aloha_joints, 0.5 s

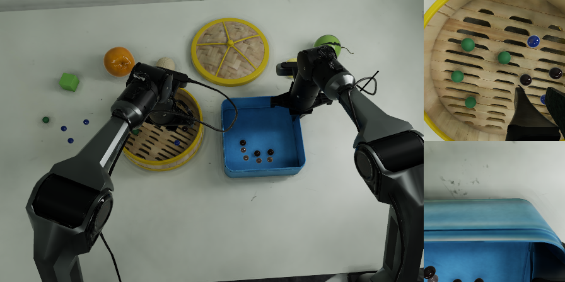R joints 13 131 -101 1 70 14, 423 -196 26, -8 0 -100, -2 -100 1, 3. L joints -24 119 -96 2 67 -2, 400 126 75, 6 0 -100, -39 -92 -2, 27. Camera 56 34 855, 35 -1 -94, -7 -100 -1
[-0.413, 2.080, -1.672, 0.030, 1.166, -0.028, 0.27, 0.224, 2.289, -1.769, 0.017, 1.217, 0.242, 0.03]

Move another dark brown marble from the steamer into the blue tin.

[-0.406, 2.085, -1.668, 0.011, 1.161, -0.014, 0.28, 0.224, 2.289, -1.769, 0.017, 1.217, 0.242, 0.00]
